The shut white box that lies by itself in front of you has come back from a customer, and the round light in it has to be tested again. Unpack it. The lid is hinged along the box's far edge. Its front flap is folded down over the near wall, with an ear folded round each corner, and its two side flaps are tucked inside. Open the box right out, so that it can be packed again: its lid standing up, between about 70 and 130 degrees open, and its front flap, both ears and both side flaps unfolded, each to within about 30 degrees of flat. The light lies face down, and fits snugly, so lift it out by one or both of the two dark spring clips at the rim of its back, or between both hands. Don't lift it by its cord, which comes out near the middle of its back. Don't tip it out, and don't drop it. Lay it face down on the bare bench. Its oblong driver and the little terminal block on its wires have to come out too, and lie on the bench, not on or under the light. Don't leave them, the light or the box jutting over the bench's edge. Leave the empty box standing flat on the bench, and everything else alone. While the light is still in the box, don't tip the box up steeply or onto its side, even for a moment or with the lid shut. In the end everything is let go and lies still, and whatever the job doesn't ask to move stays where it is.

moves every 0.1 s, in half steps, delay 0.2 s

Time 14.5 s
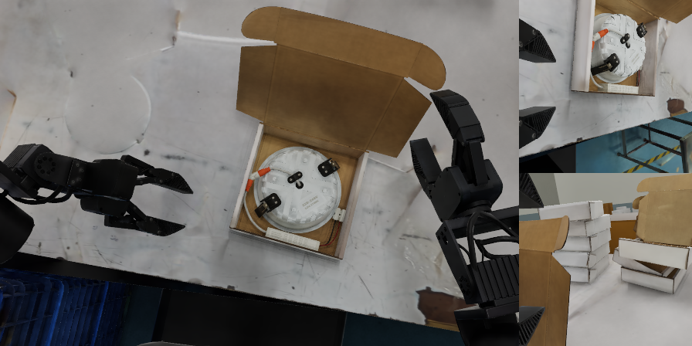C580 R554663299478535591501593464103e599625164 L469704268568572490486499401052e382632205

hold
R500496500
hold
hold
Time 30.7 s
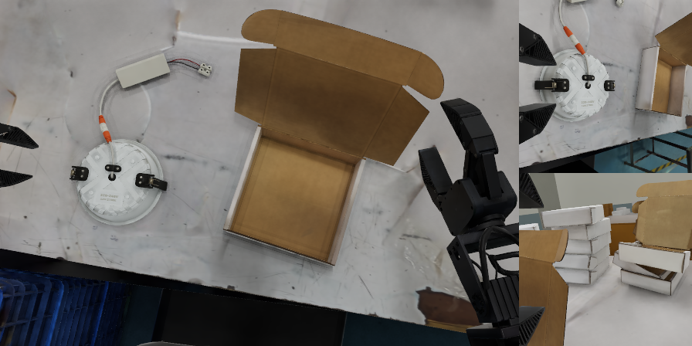C580 R555661297478535591501593464103e601621162 L405698286571570493490501401045e370617219

hold
hold
hold
hold
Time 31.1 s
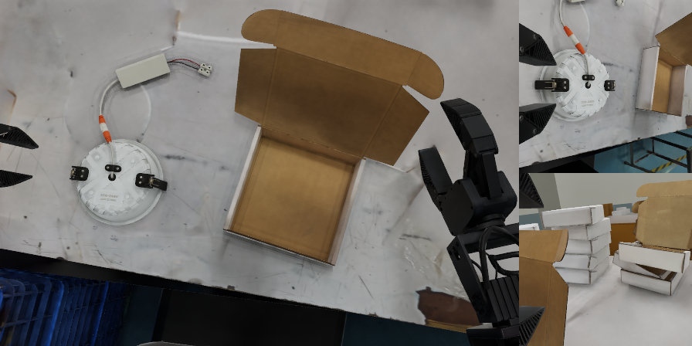C580 R555661297478535591501593464103e601621162 L405698286571570493490500401045e370617219

hold
hold
hold
hold
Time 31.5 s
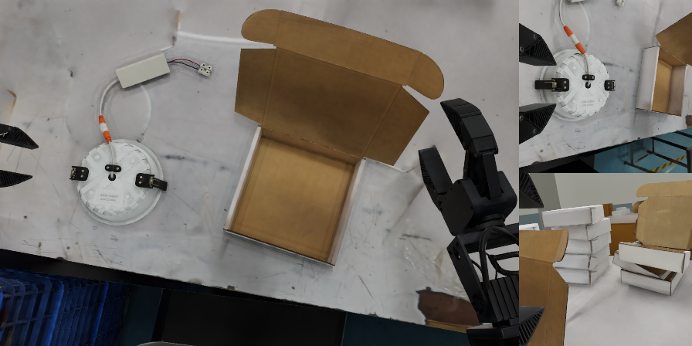C580 R555661297478535591501593464103e601621162 L405698286571570493490500401045e370617219

hold
hold
hold
hold
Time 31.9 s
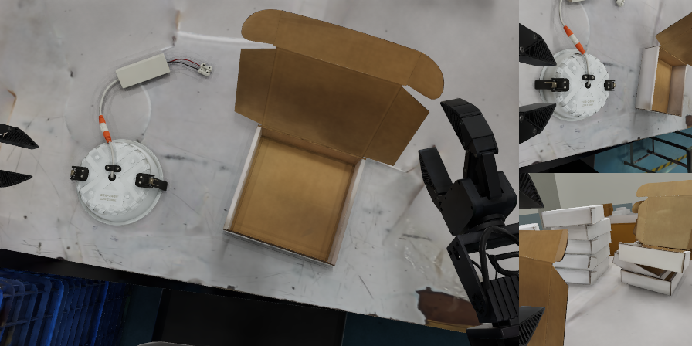C580 R555661297478535591501593464103e601621162 L405698286571570493490500401045e370617219

done
